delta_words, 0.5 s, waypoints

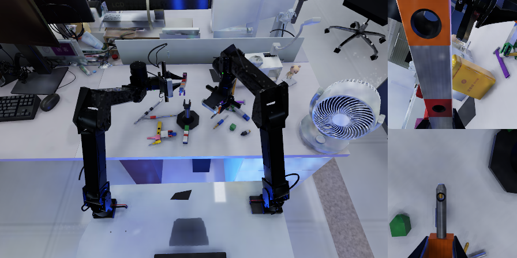R 98 732 572, -15 97 -17, -73 1 68, 20. L -54 658 671, 98 9 20, 2 87 -50, 16. Camera 835, -1 84 54, 100 1 0

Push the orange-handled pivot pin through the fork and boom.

R left 34 up 24 away 8 cw 37 tipleft 2 close 20 L right 18 down 8 near 1 tipaway 30 cw 3 close 16
